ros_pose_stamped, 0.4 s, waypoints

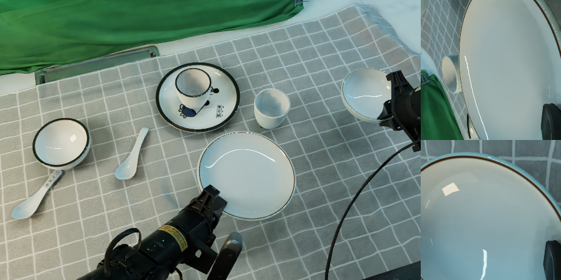R 320 -411 101, 34 1 -94, -94 -3 -34, 5. L 234 -48 104, 47 -66 -59, -35 47 -81, 7. Camera 11 26 766, 47 -13 -88, -26 -97 0
right_pose: {position: {x: 0.3196, y: -0.4105, z: 0.1011}, orientation: {x: -0.709, y: 0.684, z: -0.120, w: 0.123}}
right_gripper: {position: 0.0051}
left_pose: {position: {x: 0.2341, y: -0.0479, z: 0.1040}, orientation: {x: -0.277, y: 0.846, z: -0.434, w: 0.137}}
left_gripper: {position: 0.0071}

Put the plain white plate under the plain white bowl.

right_gripper: {position: 0.0000}
left_pose: {position: {x: 0.2247, y: -0.1406, z: 0.0781}, orientation: {x: -0.220, y: 0.844, z: -0.474, w: 0.118}}
left_gripper: {position: 0.0000}
